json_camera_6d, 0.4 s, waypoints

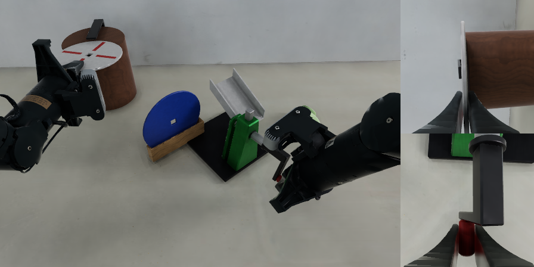R 147 86 463, -25 41 88, 77 -47 44, 13. L -236 -127 526, 9 -67 74, 2 74 67, 4. Camera 451, -1 -69 -72
{"right": {"position": [0.147, 0.086, 0.463], "rotation": [-0.592, -0.782, 0.194, 0.765, -0.470, 0.440], "gripper": 0.013}, "left": {"position": [-0.236, -0.127, 0.526], "rotation": [0.996, 0.048, -0.080, 0.018, 0.744, 0.668], "gripper": 0.004}}

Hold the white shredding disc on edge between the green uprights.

{"right": {"position": [0.148, 0.086, 0.465], "rotation": [-0.586, -0.785, 0.200, 0.771, -0.464, 0.437], "gripper": 0.000}, "left": {"position": [-0.236, -0.127, 0.526], "rotation": [0.996, 0.049, -0.080, 0.018, 0.739, 0.673], "gripper": 0.000}}
